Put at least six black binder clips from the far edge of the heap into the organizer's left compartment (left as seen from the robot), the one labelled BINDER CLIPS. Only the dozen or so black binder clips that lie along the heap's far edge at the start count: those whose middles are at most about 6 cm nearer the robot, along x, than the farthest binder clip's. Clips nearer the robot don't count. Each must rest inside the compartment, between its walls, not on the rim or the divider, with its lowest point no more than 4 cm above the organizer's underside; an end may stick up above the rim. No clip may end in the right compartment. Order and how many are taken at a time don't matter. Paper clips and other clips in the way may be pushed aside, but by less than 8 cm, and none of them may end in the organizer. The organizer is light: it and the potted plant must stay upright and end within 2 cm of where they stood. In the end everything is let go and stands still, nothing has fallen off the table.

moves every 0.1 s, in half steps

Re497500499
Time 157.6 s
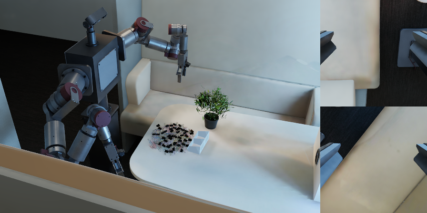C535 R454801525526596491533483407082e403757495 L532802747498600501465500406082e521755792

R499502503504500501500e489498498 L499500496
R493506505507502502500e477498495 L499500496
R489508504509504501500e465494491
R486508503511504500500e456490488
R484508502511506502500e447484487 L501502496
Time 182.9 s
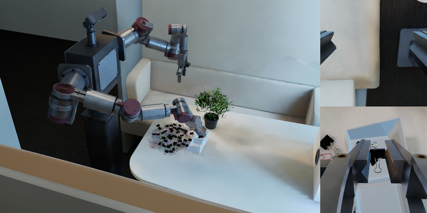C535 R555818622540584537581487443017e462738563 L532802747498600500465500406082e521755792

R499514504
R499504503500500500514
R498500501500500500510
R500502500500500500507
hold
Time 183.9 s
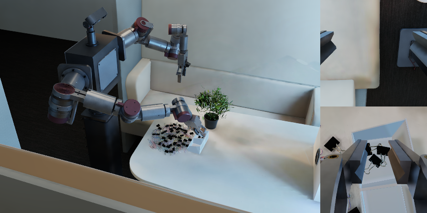C535 R554816624539584537581488443026e462738562 L532802747498600500465500406082e521755792

R495442493
R500462494
R502488495
hold
hold
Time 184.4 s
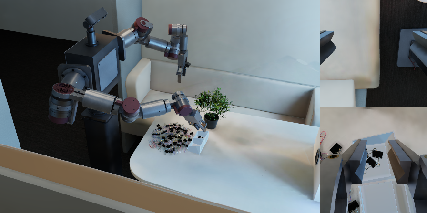C535 R554809623540584537581487443026e463735560 L532802747498600500465500406082e521755792

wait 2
R471510502497500510500e500498506
R411528500489500529500e500498513
R371536490481502541500e500500517
R393524487482502532500e500500513
R451508494491500512500e499500503
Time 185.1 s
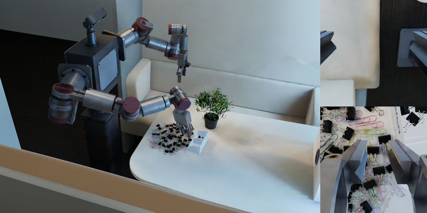C535 R533815620519595526582500442026e463735562 L532802747498600500465500406082e521755792

R489500500
hold
hold
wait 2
R503512503
R505524507
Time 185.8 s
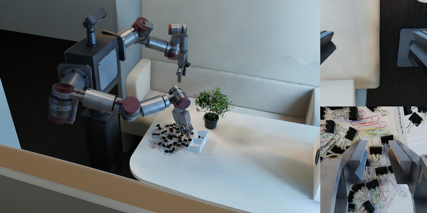C535 R533816620519595526581499442026e463735562 L532802747498600500465500406082e521755792

R503528508498500501500
R500518506
R500516506
R501522502
R499522503
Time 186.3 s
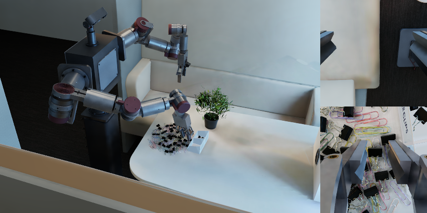C535 R533822621519595525581499442026e462737564 L532802747498600500465500406082e521755792

R498520501
R498512501
R498508501
R501504502500500500481
R501502502500500500481
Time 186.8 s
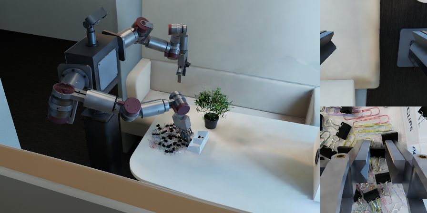C535 R533825621519595525581499442018e462738565 L532802747498600500465500406082e521755792

R498500501500500500489
R498500501500500500491
R500500500500500500491
R500500500500500500491
R499488498
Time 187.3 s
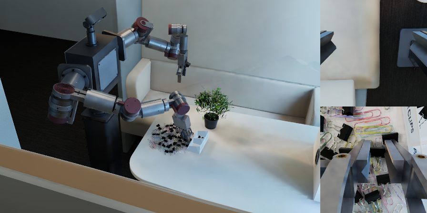C535 R533824622519595525581499442017e462738565 L532802747498600500465500406082e521755792

R497476497
R500442500
R504414501
R504440501
R504480501
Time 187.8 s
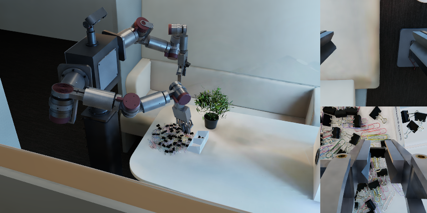C535 R533811622519595526582499442017e463732564 L532802747498600500465500406082e521755792

hold
hold
hold
hold
R529502503499496490490e500500506
R589504505495486468490e499504515
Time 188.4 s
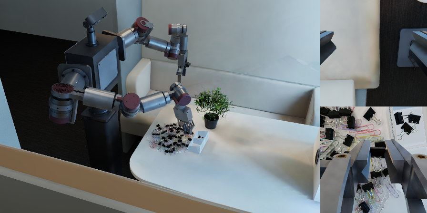C535 R539811621525594525583493445017e463732564 L532802747498600500465500406082e521755792

R628502503492478452490e497506522
R603498502490482461490e498506518
R545498501496494482490e500502511
R508500504
hold
